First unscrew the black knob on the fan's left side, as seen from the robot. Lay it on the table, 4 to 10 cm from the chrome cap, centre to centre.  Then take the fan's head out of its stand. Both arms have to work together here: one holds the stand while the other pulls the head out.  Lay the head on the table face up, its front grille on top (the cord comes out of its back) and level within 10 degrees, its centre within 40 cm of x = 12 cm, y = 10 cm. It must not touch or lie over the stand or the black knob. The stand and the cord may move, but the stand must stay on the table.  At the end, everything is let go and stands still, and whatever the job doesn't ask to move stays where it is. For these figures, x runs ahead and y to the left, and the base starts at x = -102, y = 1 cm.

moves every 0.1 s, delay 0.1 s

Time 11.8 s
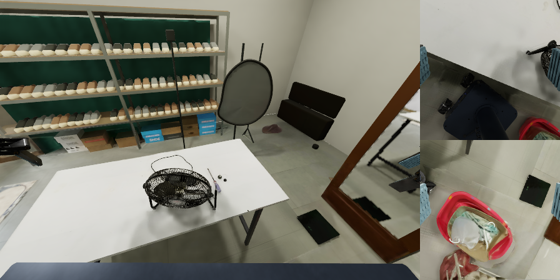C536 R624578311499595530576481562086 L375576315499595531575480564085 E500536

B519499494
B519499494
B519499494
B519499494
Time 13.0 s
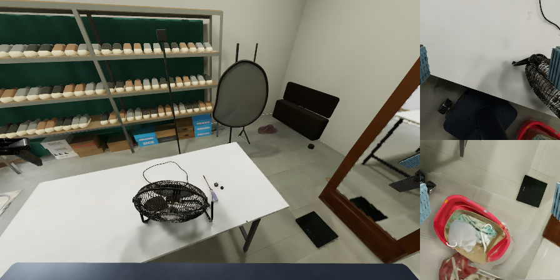C536 R624578311499595530576481562086 L375576315499595531575480564085 E500536

B520499495
B519499495
B519499494
B519499494
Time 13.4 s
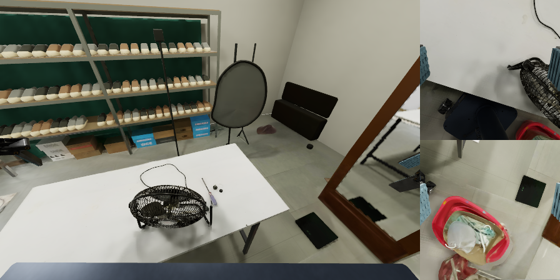C536 R624578311499595530576481562086 L375576315499595531575480564085 E500536

B519498494
B519498494
B519498494
B519499494
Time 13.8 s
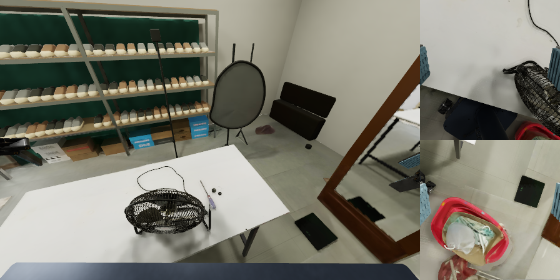C536 R624578311499595530576481562086 L375576315499595531575480564085 E500536

B519499494
B520499494
B520499494
B520499494
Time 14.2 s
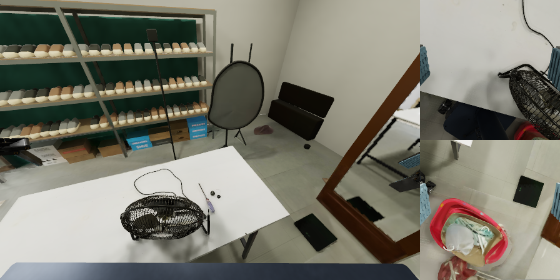C536 R624578311499595530576481562086 L375576315499595531575480564085 E500536

B519499494
B519499494
B519499494
B519499494
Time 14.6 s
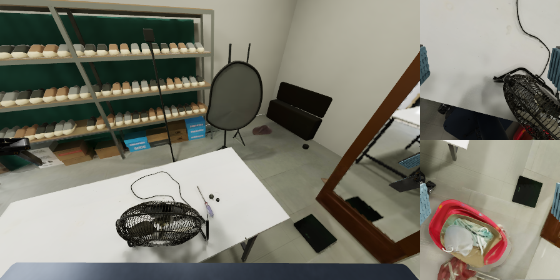C536 R624578311499595530576481562086 L375576315499595531575480564085 E500536

B519499494
B519499494
B519499494
B519499495
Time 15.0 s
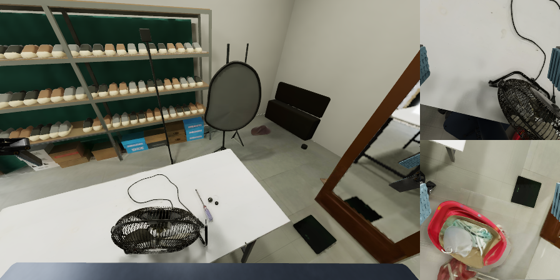C536 R624578311499595530576481562086 L375576315499595531575480564085 E500536

B519499495
B520499494
B520499494
B515499496
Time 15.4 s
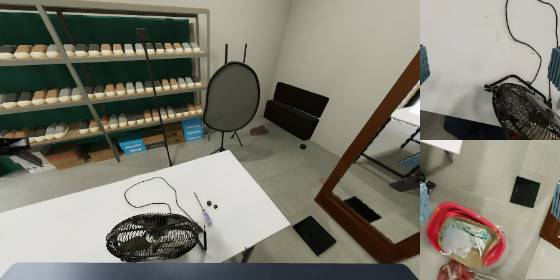C536 R624578311499595530576481562086 L375576315499595531575480564085 E500536

B509499497
hold
hold
hold
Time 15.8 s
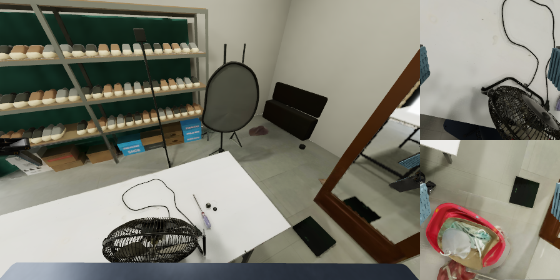C536 R624578311499595530576481562086 L375576315499595531575480564085 E503540

hold
E567594
E567594
E525550
E501511
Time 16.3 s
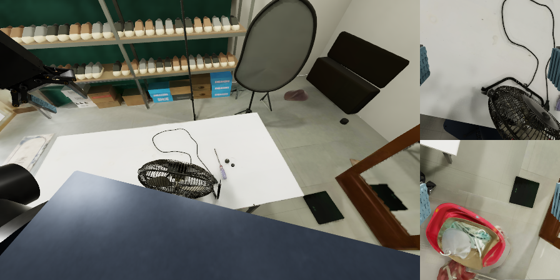C555 R637573279506595530588481542086 L397572339506595530587480545085 E513553

hold
hold
R499505509500501498489 L501504498498499498500
R498511518500503497489 L503509497495497495500
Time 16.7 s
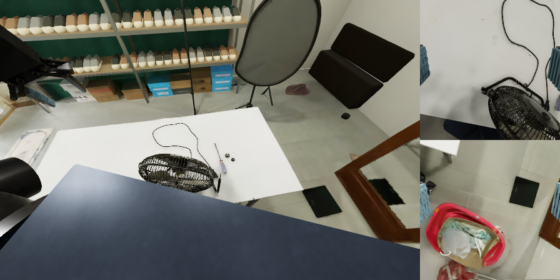C555 R637574280507595530589480542084 L397572339507595529587480545085 E513554

R496520530499505495473 L505516495491495492494
R495525539499506493483 L506520493489494490494
R488532543499504493484 L507523491488493488490
R483537545500503494500 L508525491486493487495
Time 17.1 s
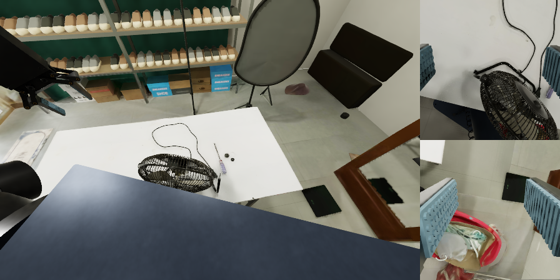C555 R635584296518594528590473534051 L399580336519597516579476556077 E513554

R477540543501501495500 L508527491485492486493
R473542539501499496500 L508527490486492486495
R467543533501498497500 L508526490486492487492
R463542528502497499500 L508526491485492487500
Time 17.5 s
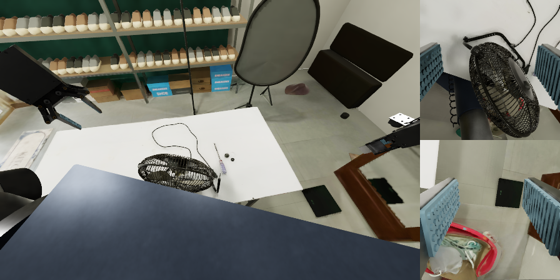C555 R624601313524592530589467532050 L403592332537593498567475570068 E513554

R458542524502496501500 L508527491485492486493
R456542520502496502500 L507527490486492486495
R453541515502495503500 L507526490486492487492
R451539510501495504500 L507526491485492487495
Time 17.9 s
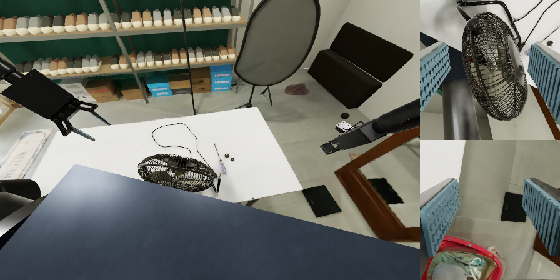C555 R606618323520592535588468535050 L407603328556582485553479582059 E513554

R448538506501495505500 L507527492485492487493
R446537503501495506500 L507527492485492487495
R444534498501495507500 L507526493485492486494
R445531494500495508500 L506527493485491487500
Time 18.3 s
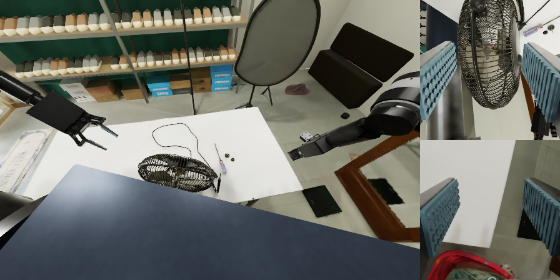C555 R584634325509592538588475540050 L410614325573564476539489591050 E513554

R444528490500495509500 L506526494485491487500
R441527488500495509500 L505527495485492486500
R441524485499495509500 L505527496485492487500
R443521483499496510500 L505527496485492487500
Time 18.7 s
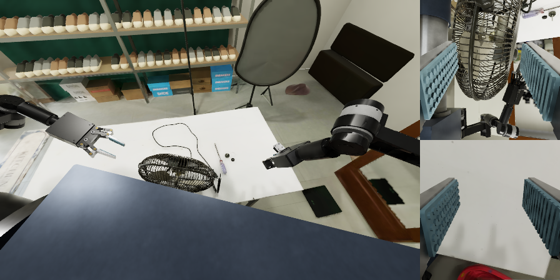C555 R560645321494592538588486546050 L413624323587543475527503596049 E513554

R441518479499496511500 L505528496485492487500
R442514476498496511500 L505527496485492487500
R442511474498496511500 L505526497486493486500
R441509472498496511500 L506527497485492486500
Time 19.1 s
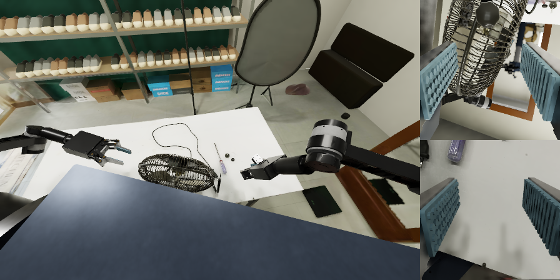C555 R535652312477591536586502550050 L414636322596519479517520597049 E513554

R449507474498497510500 L506524497487493488500
R456506478498497509500 L504520497489495490500
R469505485499498506500 L503514498492496493500
R478503489499498504500 L503510498495497495500
